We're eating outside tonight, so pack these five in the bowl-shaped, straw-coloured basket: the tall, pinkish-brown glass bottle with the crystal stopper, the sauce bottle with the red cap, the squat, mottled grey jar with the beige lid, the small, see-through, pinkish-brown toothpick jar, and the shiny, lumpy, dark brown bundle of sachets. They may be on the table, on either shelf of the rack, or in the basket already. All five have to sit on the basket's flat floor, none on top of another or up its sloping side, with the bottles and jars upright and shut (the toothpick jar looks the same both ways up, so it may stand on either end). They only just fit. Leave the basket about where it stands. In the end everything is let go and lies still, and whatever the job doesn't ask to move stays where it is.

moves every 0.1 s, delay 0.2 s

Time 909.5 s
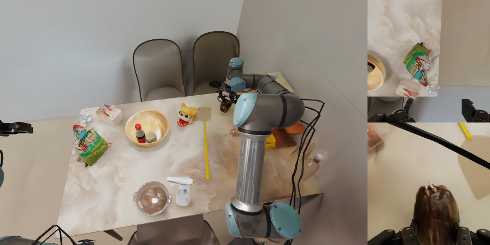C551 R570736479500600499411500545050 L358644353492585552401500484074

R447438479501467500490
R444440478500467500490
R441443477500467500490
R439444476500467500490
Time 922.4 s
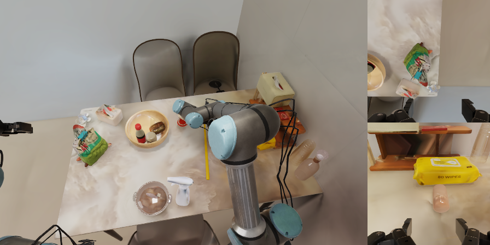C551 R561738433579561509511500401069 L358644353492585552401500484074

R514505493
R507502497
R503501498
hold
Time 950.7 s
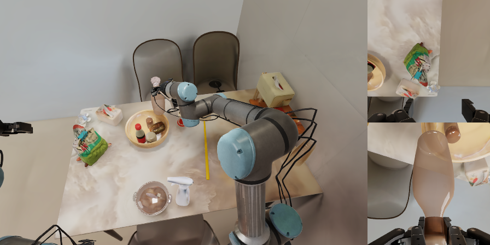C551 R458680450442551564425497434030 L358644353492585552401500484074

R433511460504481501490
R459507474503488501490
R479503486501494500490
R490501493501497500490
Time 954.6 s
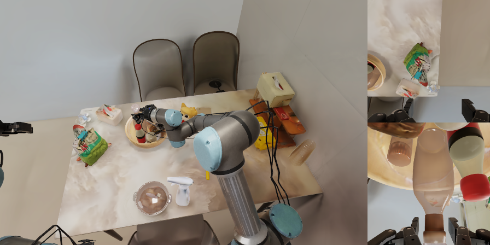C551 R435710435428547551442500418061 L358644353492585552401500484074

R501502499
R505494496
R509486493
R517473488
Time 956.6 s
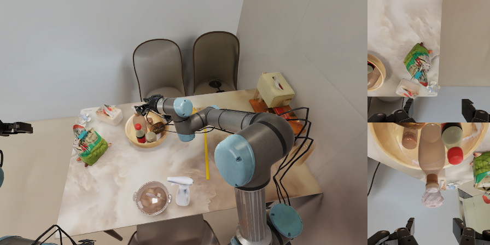C551 R445685428428547551442500418060 L358644353492585552401500484074

hold
hold
hold
hold
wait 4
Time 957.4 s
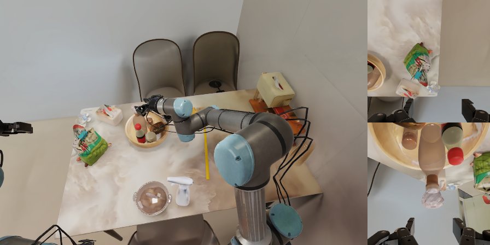C551 R445685428428547551442500418060 L358644353492585552401500484074

hold
hold
hold
hold
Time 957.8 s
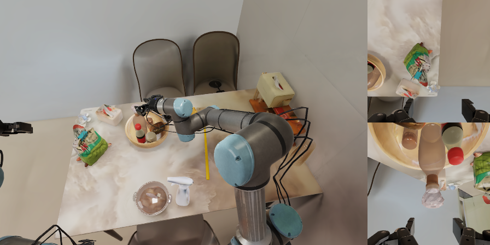C551 R445685428428547551442500418060 L358644353492585552401500484074

done
